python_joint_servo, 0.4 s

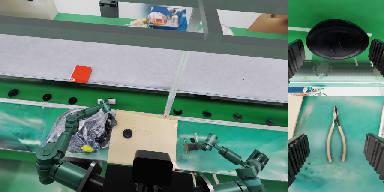R joints -80 47 52 -122 25 84 48, 349 -322 90, 34 9 -93, 26 -96 0, 63. L joints 29 67 1 -42 -49 43 116, 679 389 57, 51 7 -86, -13 99 1, 78. Camera -87 26 1349, 56 4 -83, 11 -99 3
right.servo_j([-1.389, 0.826, 0.914, -2.127, 0.440, 1.471, 0.844])
right.gripper.move(0.063)
left.servo_j([0.511, 1.166, 0.016, -0.735, -0.849, 0.743, 2.023])
left.gripper.move(0.078)

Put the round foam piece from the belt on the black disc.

right.servo_j([-1.390, 0.831, 0.912, -2.124, 0.438, 1.476, 0.846])
right.gripper.move(0.062)
left.servo_j([0.457, 1.280, 0.014, -0.874, -0.725, 0.934, 1.828])
left.gripper.move(0.065)
